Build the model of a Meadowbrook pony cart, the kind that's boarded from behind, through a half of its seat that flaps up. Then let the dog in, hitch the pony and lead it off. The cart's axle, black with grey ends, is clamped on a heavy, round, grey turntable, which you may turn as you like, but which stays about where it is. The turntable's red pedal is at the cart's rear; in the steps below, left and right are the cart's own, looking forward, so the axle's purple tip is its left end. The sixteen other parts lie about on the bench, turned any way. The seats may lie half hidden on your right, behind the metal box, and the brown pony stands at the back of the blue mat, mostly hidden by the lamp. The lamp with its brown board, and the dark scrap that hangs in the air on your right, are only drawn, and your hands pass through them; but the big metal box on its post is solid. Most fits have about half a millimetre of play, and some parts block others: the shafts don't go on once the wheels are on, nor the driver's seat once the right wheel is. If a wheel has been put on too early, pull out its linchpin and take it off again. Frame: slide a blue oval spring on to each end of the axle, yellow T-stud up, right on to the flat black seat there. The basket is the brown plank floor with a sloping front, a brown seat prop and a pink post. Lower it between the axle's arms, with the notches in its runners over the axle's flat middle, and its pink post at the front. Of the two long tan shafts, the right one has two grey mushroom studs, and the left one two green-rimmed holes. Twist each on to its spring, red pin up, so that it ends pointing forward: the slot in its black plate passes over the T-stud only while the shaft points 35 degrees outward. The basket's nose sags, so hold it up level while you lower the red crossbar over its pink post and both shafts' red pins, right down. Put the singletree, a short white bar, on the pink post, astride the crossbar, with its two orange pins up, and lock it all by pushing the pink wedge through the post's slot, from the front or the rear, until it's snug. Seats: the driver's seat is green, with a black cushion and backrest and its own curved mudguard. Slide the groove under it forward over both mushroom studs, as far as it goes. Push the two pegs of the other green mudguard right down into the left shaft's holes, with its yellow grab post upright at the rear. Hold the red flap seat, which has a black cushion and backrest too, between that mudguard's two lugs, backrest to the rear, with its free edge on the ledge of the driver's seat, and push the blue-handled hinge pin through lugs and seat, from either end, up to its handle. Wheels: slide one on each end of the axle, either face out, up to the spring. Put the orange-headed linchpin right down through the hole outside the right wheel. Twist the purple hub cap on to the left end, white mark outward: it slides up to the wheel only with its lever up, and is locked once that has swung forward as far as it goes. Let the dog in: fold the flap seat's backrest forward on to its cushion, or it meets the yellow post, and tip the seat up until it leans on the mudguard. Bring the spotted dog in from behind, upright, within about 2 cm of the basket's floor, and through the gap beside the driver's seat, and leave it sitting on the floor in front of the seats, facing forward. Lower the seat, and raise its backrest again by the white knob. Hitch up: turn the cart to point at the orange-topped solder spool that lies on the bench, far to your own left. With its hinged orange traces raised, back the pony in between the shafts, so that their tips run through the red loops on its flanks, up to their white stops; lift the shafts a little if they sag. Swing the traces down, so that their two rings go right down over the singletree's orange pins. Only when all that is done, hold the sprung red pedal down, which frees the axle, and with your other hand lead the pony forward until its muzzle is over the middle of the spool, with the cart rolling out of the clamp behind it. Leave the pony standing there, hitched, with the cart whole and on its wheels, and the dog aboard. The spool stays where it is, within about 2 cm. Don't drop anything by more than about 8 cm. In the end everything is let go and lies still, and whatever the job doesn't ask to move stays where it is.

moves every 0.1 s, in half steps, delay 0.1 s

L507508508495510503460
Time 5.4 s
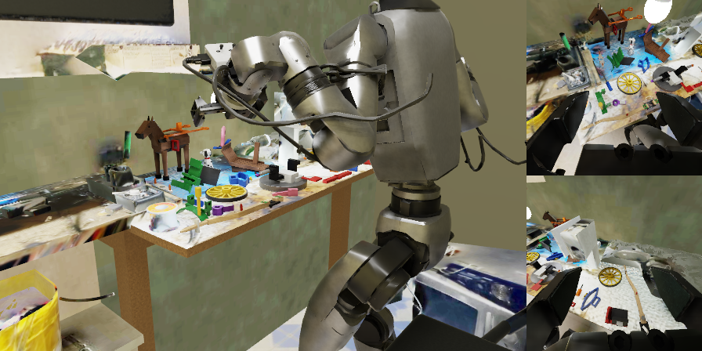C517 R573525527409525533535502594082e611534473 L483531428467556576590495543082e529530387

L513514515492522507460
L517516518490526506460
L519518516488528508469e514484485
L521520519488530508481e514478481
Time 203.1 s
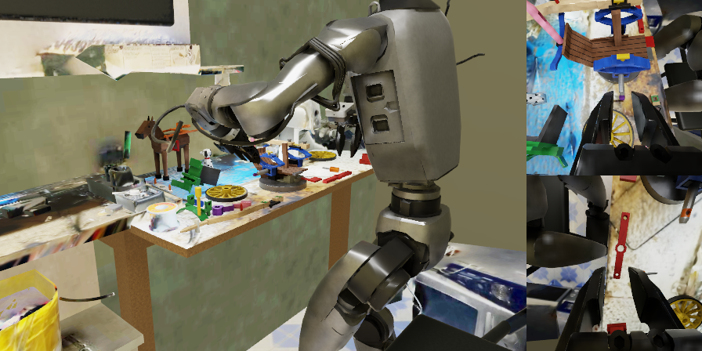C517 R551563495484596476421502561026e589492520 L498558465551571548568500427021e499521404

R507508508502512500500
R507506508502510500500
R507506506500510498500
R503506505500510498500
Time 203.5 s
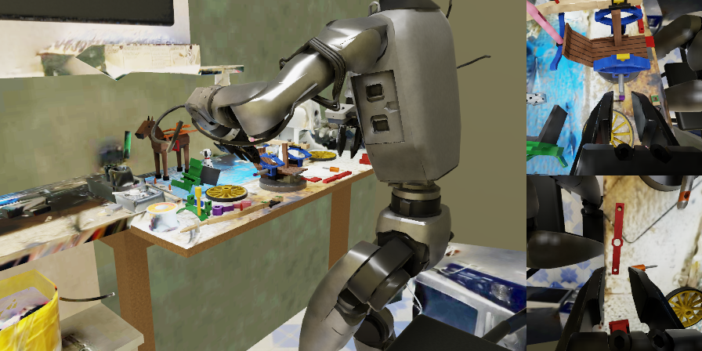C517 R551564497483596479425500566026e590492520 L498558465551571548568500427021e499521404

R505506503500510498500
R506506499
R505504497
R505502495
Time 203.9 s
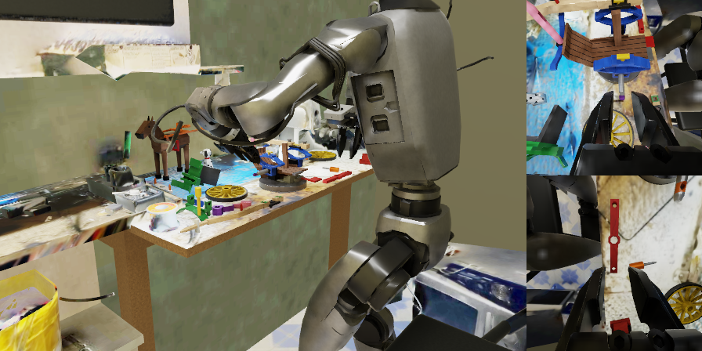C517 R552564498482597481427500568027e590493520 L498558465551571548568500427021e499521404

R505502495
R505502495
R505502495
R505502495
R503502495
R503502495
R503502495
R503502495
R503502495
R503502495
R503502495 L508502491492498509508
R503502495 L516502481484494515508
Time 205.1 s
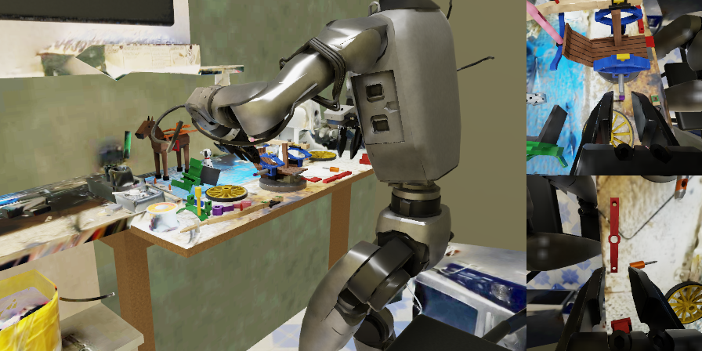C517 R552565498482597481428500569027e590493520 L498558464550572548569500427024e499520403

R503500497 L522502476479494520500
L521500478479492520500
L519500479479492522500
L520502476479492522500
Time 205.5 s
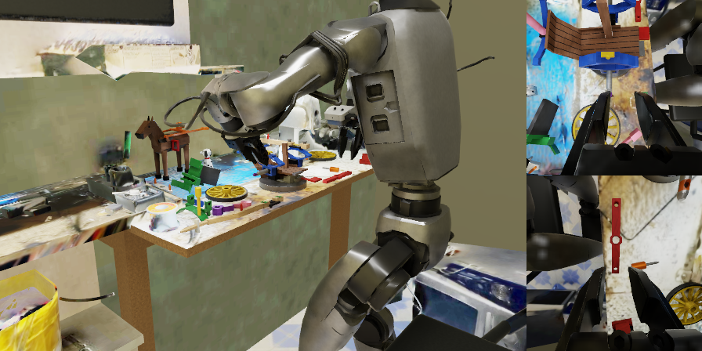C517 R552565498482597481427501569027e590493520 L502558460540583540571499430029e499516400

L519504478479492520500
L517504477480492518500
L515506479482494517500
L511504480484494515500
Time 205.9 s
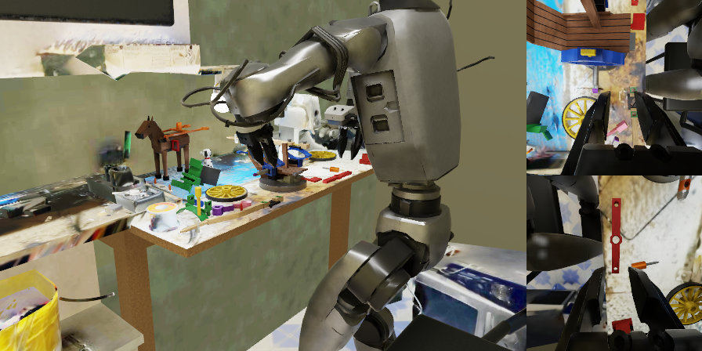C517 R552565498482597481428501569027e590493520 L505559456529590531574499433029e499514399

L507504487489496512500
L502508490492496510500
L502514492492496509500
L503516495494498507500
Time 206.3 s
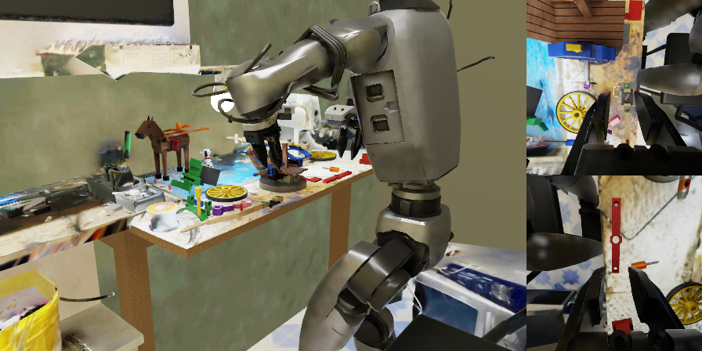C517 R552565498482597481428500569027e591493520 L506560454524594526576499435029e498514400

L503514497494498507500
L501512496494498507500
L501512496497498505500
L501512494497500505500
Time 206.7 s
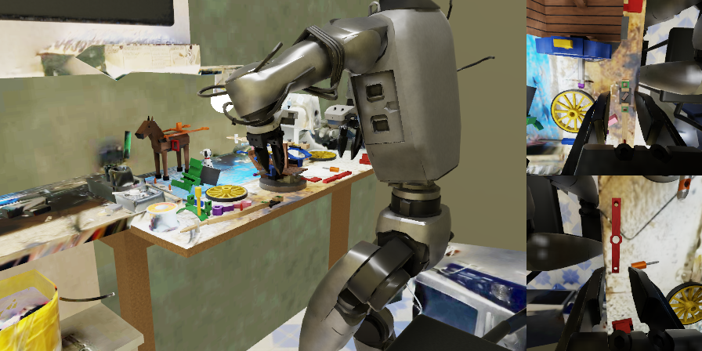C517 R552565498482597481428501569027e591493520 L507561453521595524576499435029e498515401

L503510497
L503510497497500505500
L502508500
L500508498497498505500
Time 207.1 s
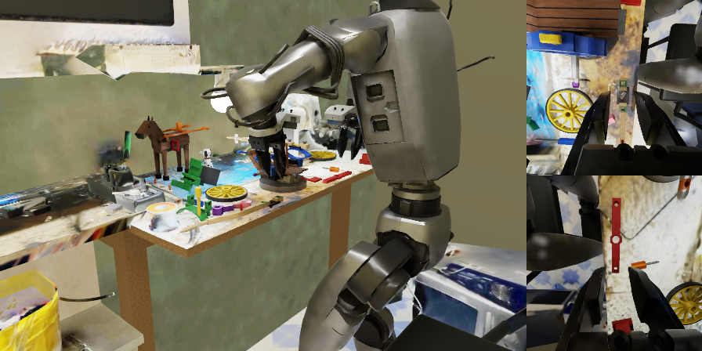C517 R552565498482597481428501569027e591493520 L508563453519596522576500436029e498515402

L500508498
L500508498497500505500
L502508500
L502508500497500503500
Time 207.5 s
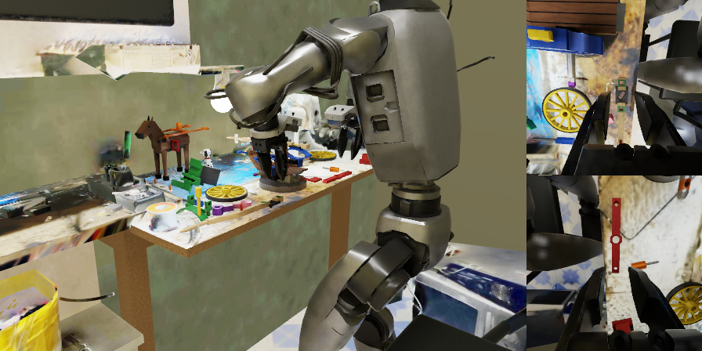C517 R552565498482597481428501569027e591493520 L508564452517597520577500436029e498516403

L502508498497500503500
L500508498497500505500
L500508498
L500504500
